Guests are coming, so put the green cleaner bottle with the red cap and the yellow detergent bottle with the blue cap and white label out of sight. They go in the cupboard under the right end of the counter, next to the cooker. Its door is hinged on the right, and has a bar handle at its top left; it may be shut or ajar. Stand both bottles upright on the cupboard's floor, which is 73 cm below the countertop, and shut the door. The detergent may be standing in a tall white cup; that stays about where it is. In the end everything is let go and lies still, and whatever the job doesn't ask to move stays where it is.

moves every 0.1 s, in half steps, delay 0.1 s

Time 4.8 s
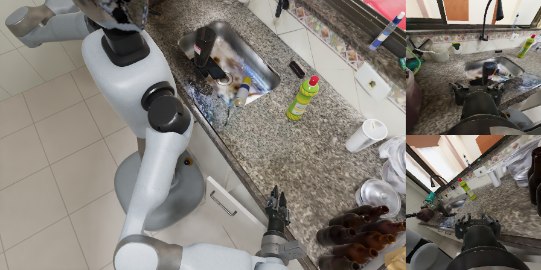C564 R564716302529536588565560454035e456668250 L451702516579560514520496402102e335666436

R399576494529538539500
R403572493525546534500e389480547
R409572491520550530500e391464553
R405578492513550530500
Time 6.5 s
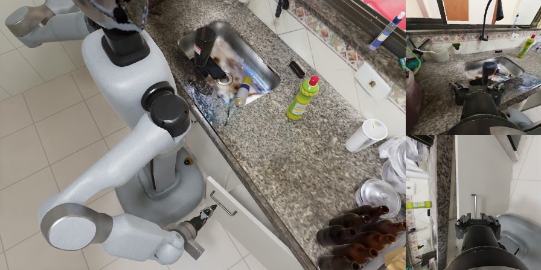C564 R513772296551568553453574451035e421650266 L451702516579560514520496402102e335666436

R539544539503498498500e547538466
R538546537e555532460
R517530522500498500466
R506510508500500500466
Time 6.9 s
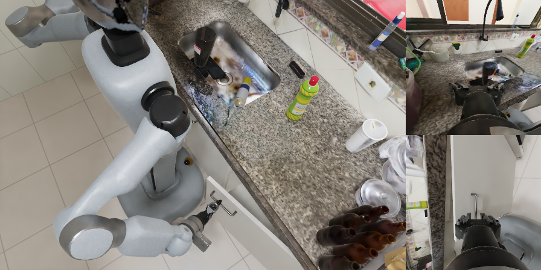C564 R519780303551567554454575452029e427656262 L451702516579560514520496402102e335666436

R501502497500500500477
R504498499500500500491
R504498499500500500491
R504498499499500498491
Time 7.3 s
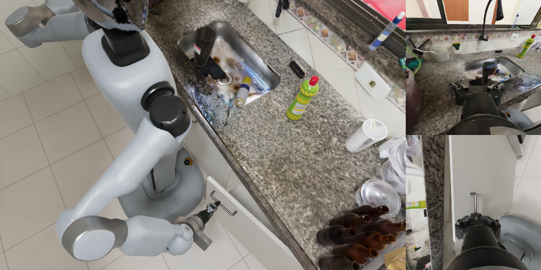C564 R519781303551567554454574452010e428657261 L451702516579560514520496402102e335666436

R486498476499494498491
R466498453500486500491
R457500437500484500491e545464467
R459500436500484500491e551466465
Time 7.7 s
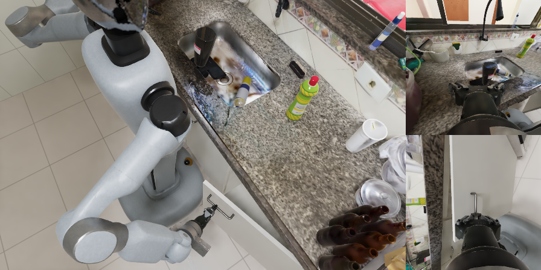C564 R514781298547567558457574449010e431655259 L451702516579560514520496402102e335666436

R460500438500484500491
R463500435500484500491
R467500433500484500491
R468500435498484501491e547490477
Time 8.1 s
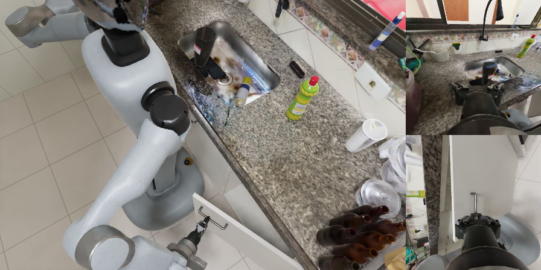C564 R506781286540566563464575444010e440650254 L451702516579560514520496402102e335666436

R471500433498484501491e550492478
R473500436500484500491
R479500444499488498491
R486500459499492498491
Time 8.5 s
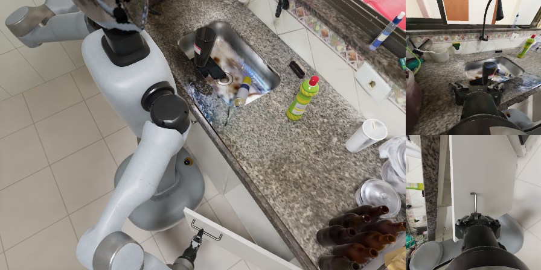C564 R500780273532567567471574440010e448650250 L451702516579560514520496402102e335666436

R496500476
R496500481500496500491
R495500479500494500491
R496500476
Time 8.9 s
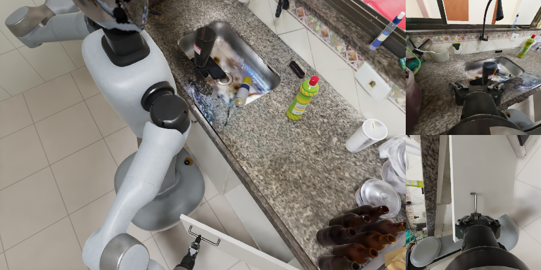C564 R498780268529567568473574439010e451651249 L451702516579560514520496402102e335666436

R496500481500496500491
R500500486e518502495
R499500488501496497491
R499500488
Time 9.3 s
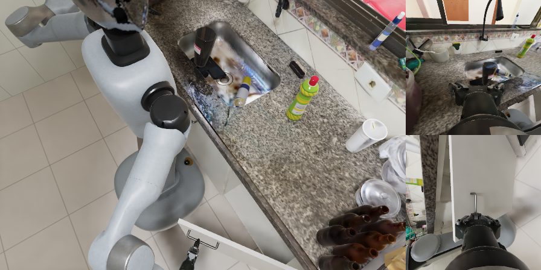C564 R496780265527567569475574438010e454651248 L451702516579560514520496402102e335666436

R500500486500498500491
R499500488
R502500492500498500527
R502500496500498500527
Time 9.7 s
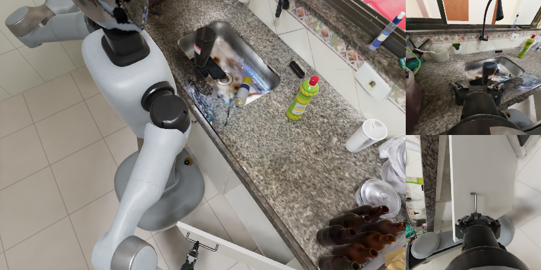C564 R496780263526567570476575438011e455652248 L451702516579560514520496402102e335666436

R502502499500500500522
R500502500500500500507
hold
hold
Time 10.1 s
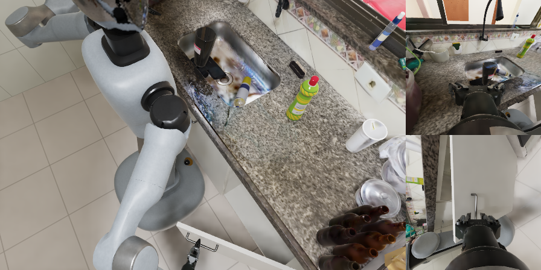C564 R496780262526566570476575438036e455652248 L451702516579560514520496402102e335665437

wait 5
R493478478 L519504485505510504500
R485456457499502498500 L539510469511518505500
R500418440498520487500 L570518440518534509500e500450546
R521390442499536474500 L588524423523544513500e504438570
R536384482506532474500 L599526411526550514500
